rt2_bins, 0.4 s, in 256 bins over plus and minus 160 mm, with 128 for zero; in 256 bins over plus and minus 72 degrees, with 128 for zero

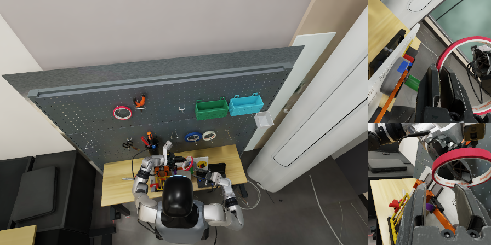R 225 -67 309, 28 95 12, 94 -30 18, 28. L 305 -7 293, 18 -94 -28, -74 -32 59, 6. Camera -149 -17 1328, 57 2 -82, 4 -100 0

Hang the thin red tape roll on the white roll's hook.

0 131 151 127 129 128 128 170 128 128 128 128 128 128 255
